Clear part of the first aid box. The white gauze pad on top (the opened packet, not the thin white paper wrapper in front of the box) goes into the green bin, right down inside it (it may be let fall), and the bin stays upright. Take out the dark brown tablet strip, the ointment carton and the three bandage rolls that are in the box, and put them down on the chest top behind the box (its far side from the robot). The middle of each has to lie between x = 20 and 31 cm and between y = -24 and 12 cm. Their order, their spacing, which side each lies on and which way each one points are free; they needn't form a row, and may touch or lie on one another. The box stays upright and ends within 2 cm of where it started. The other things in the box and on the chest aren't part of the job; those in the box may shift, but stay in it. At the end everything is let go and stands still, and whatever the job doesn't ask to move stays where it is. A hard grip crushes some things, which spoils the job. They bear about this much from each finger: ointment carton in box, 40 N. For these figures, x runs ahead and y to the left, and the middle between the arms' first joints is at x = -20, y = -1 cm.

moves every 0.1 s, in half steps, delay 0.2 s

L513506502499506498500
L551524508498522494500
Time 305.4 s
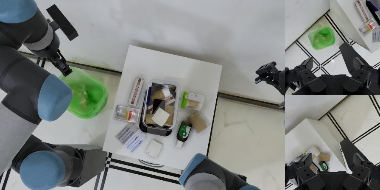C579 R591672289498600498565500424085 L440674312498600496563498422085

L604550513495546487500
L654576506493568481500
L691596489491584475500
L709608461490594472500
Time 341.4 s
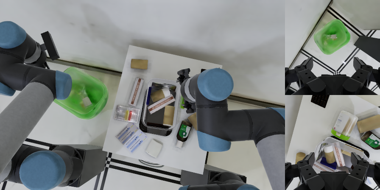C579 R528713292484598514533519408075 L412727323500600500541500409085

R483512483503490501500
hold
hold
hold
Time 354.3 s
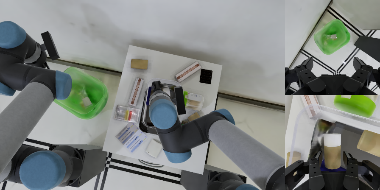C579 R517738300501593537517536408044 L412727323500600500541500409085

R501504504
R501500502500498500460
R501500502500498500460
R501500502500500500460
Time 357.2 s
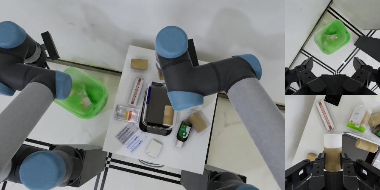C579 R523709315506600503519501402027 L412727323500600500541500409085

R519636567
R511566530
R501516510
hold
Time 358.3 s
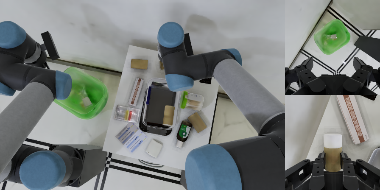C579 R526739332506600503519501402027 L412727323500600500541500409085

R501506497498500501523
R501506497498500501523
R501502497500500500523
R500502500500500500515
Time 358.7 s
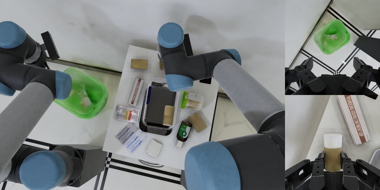C579 R526740332506600502519501402031 L412727323500600500541500409085

R500488500
R499476498
R500448500
R500430500
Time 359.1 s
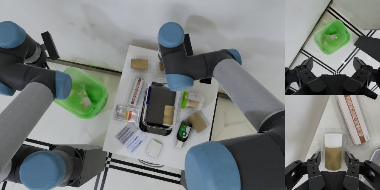C579 R526739332506600502519501402050 L412727323500600500541500409085

R499410485493516498500
R501404466486530496500
R500408439480540496500
R500420420480540496500
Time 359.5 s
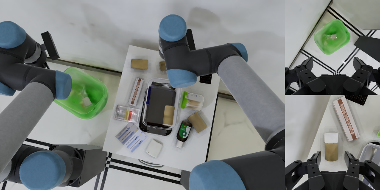C579 R526727330507600498514497401050 L412727323500600500541500409085

R497430408482534498500
R499432407487528498500
R499438418494514500500
R500446426498506501500
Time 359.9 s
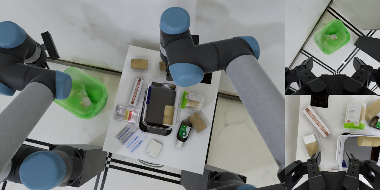C579 R527713316507598484490485402050 L412727323500600500541500409085

R498468456
R499486479
hold
hold
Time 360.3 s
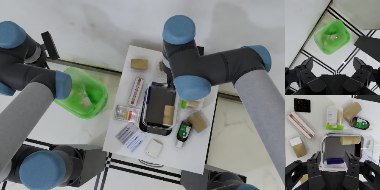C579 R527705305506598482485483403050 L412727323500600500541500409085

R498524477
R497574431
R500616386
R502606389
R504556437
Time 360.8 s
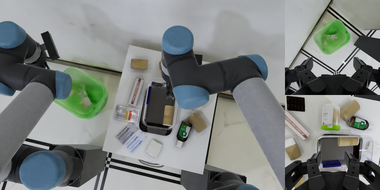C579 R526713297506598482486483403050 L412727323500600500541500409085

R500514483
hold
hold
hold
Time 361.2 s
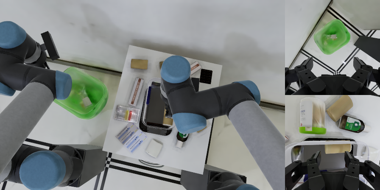C579 R527723286506598482486483403050 L412727323500600500541500409085

R501510496500502500521
R502520489500502500521
R503530484500502500520
R503530484500500500507
R503532484
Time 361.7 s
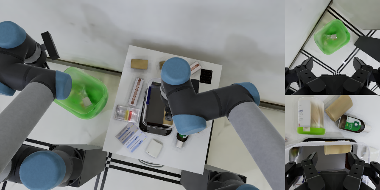C579 R527725285506598482485483403067 L412727323500600500541500409085

R504524488
R503526490
R500530494
R499538492
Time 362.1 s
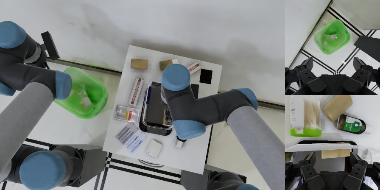C579 R527729283505598482485483403071 L412727323500600500541500409085

R500530494
R501522496
R501518497
R500518500
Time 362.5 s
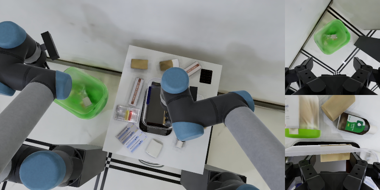C579 R527735282505598482485483403071 L412727323500600500541500409085

R500514500
R503508508
R503504514
R505504520
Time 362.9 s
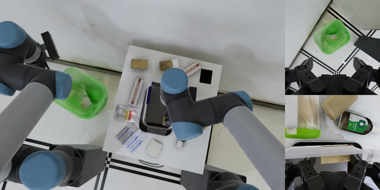C579 R527736282505598482485483403071 L412727323500600500541500409085

R505504521
R506502523
R506502523
R503494516
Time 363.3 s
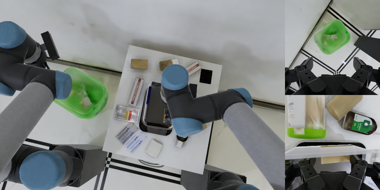C579 R528737286505598482485483403071 L412727323500600500541500409085

R503488508
R502488499
R501494496
R499504485499502498514
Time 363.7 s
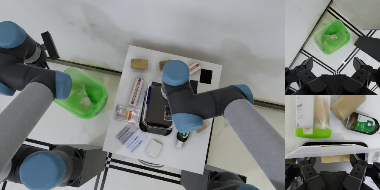C579 R528736288505598482485483403071 L412727323500600500541500409085

R498510475499502498514
R498512475500500500513
R499508484
R499506492
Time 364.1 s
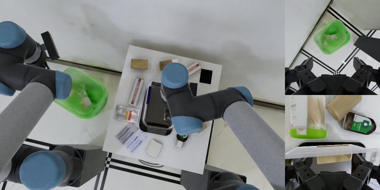C579 R528736284506598482484483403085 L412727323500600500541500409085

R501516496
R501524497
R501524497
R501516497
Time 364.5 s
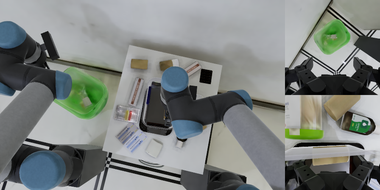C579 R528738284505598482485483403085 L412727323500600500541500409085

R499508498497500499472
R500506500497500499472
R502504499497500499473
R502502499500500500487
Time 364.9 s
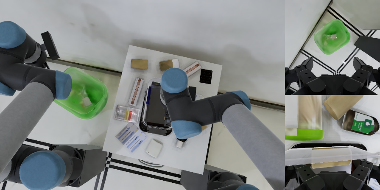C579 R528740284506598481484483403069 L412727323500600500541500409085

R502502499500500500488
R502502499500500500488
R502492499500500500488
R502480499
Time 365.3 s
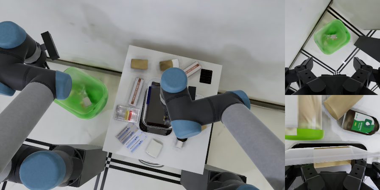C579 R528740284506598481485483403068 L412727323500600500541500409085

R496458508
R493442515
R479422537
R470412553
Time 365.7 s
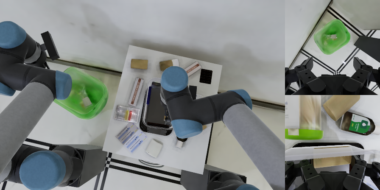C579 R527735284506598481485482403068 L412727323500600500541500409085

R460406569
R461406571
R468414579508486499490
R473420588516472499490
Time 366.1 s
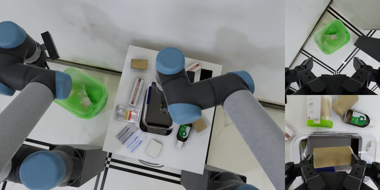C579 R522719295506598481484482403068 L412727323500600500541500409085

R478426595523460498490
R479428596523460498490
R482436587523460498490
R485444577523460498490
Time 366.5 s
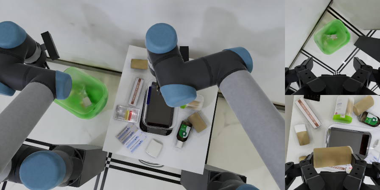C579 R518706309509599492501492400068 L412727323500600500541500409085

R490468544515474499490
R495486521506488500490
hold
hold
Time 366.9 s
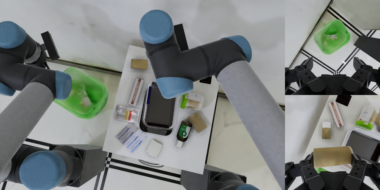C579 R516698321510599506521503402068 L412727323500600500541500409085

hold
R495516510
R490560533
R485618560501498502490
R485666573503496501490
R489682565
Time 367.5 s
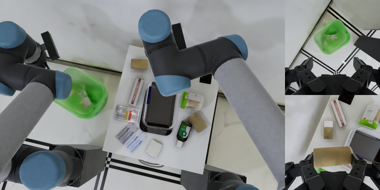C579 R514707326509599506522504402068 L412727323500600500541500409085

R493666547502496499490
R498616526
R501556510
R503516501
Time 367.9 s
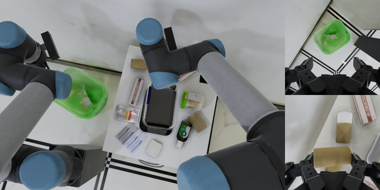C579 R512734335509599508524505403068 L412727323500600500541500409085

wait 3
R502506499
R502510499
R502512499
R502508499
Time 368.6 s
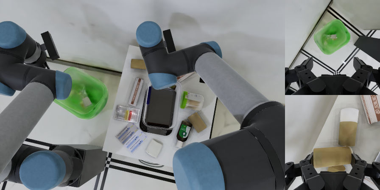C579 R512738336509599508524505403068 L412727323500600500541500409085

R502506499500500500517
R502504499500500500517
R500502500500500500517
R500500500500500500508
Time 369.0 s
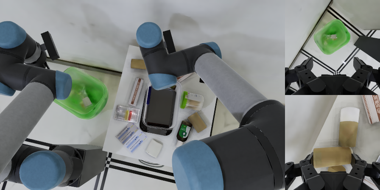C579 R512740336509599508524505403077 L412727323500600500541500409085

R500488500
R500474500
R500444500
R500422500
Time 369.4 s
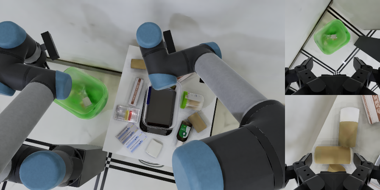C579 R513738336509599507524505403085 L412727323500600500541500409085

R499394503
R499382503
R499384504
R499396503
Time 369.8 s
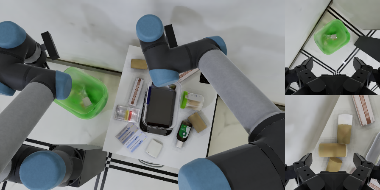C579 R513723336509599507524505403085 L412727323500600500541500409085

R499436503
R499468503
R499492503
R499494503
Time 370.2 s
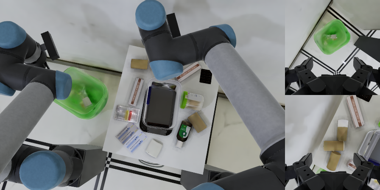C579 R513711336509599507524505403085 L412727323500600500541500409085

R498494501
hold
hold
hold
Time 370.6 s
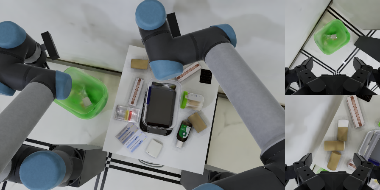C579 R513710336509599508524505403085 L412727323500600500541500409085

hold
hold
hold
hold
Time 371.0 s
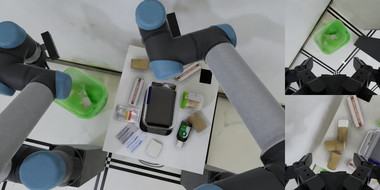C579 R512710336509599508524505403085 L412727323500600500541500409085

hold
hold
hold
hold
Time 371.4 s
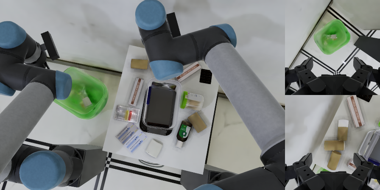C579 R512710336509599508524505403085 L412727323500600500541500409085

hold
hold
hold
hold
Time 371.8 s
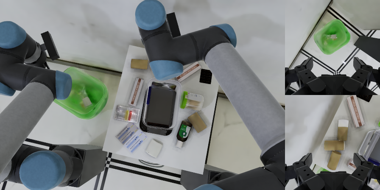C579 R512710336509599508524505403085 L412727323500600500541500409085

done
